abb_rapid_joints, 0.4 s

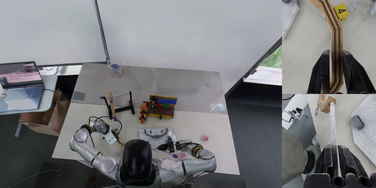R joints -60 -96 105 -19 85 -7 52, 149 -119 93, -3 89 -45, 70 -31 -65, 8. L joints -97 76 -127 6 -12 -50 -33, 202 148 72, -16 -51 -85, -63 71 -31, 14. Camera -90 -17 1136, 51 2 -86, 4 -100 0
T_ROB_R: MoveAbsJ [-59.5,-96.0,105.0,-19.2,84.8,-6.6,51.9], vmax, fine, tool0;
T_ROB_R: g_MoveTo 7.6;
T_ROB_L: MoveAbsJ [-96.6,76.2,-126.7,5.9,-12.3,-50.5,-32.8], vmax, fine, tool0;
T_ROB_L: g_MoveTo 13.8;

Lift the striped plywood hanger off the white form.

T_ROB_R: MoveAbsJ [-56.8,-93.9,106.6,-20.2,82.3,-10.3,48.5], vmax, fine, tool0;
T_ROB_R: g_MoveTo 0.0;
T_ROB_L: g_MoveTo 0.0;
